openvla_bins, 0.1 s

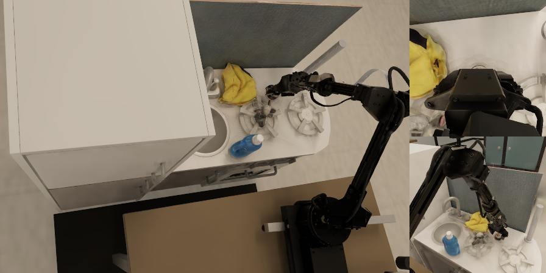R 218 -136 1027, -34 1 94, 94 1 34, 50. Camera 850, 32 -29 -90

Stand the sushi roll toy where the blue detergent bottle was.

127 129 130 128 128 128 230
